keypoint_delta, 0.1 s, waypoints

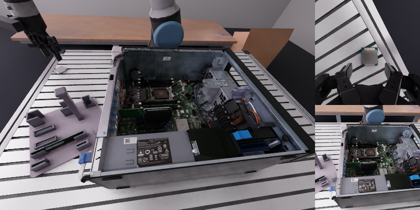R -439 334 523, 1 100 0, -92 1 39, 62. Camera 414, 6 78 63, 100 -7 0

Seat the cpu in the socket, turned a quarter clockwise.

R496505501494500502502499498
